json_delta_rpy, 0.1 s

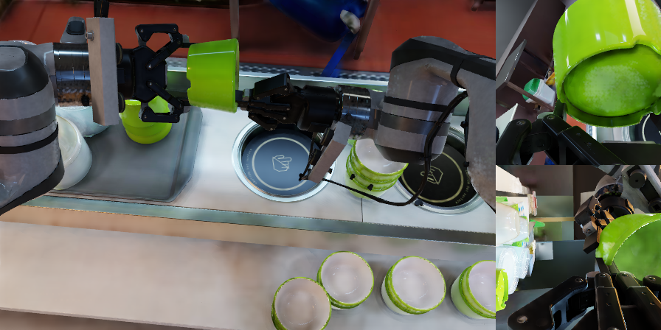R 479 33 415, -3 99 14, 0 -14 99, 5. L 499 79 445, 34 -89 -30, -71 -3 -71, 84. Camera 57 -27 961, 48 4 -88, 8 -100 0

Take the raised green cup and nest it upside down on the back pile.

{"right": {"position": {"x": -0.2, "y": -0.9, "z": -0.8}, "rotation": {"roll": -0.4, "pitch": 0.0, "yaw": 0.0}, "grip": 0.40}, "left": {"position": {"x": 0.2, "y": 0.3, "z": -0.3}, "rotation": {"roll": 0.0, "pitch": 0.0, "yaw": 0.1}, "grip": 0.50}}
